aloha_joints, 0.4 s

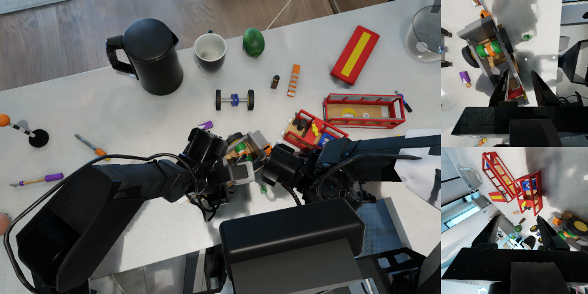R joints 50 106 -62 39 -54 -155, 286 -207 195, 46 -47 -75, -28 73 -63, 70. L joints -44 118 -63 2 -8 49, 271 11 103, 2 -49 -87, -100 0 -2, 42. Camera 169 52 816, 26 -5 -96, -18 -98 0
[-0.760, 2.062, -1.092, 0.039, -0.134, 0.854, 0.41, 0.866, 1.845, -1.074, 0.686, -0.946, -2.699, 0.70]

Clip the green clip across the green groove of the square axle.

[-0.650, 1.959, -1.060, 0.116, -0.200, 0.958, 0.42, 0.852, 1.899, -1.101, 0.638, -0.816, -2.650, 0.63]
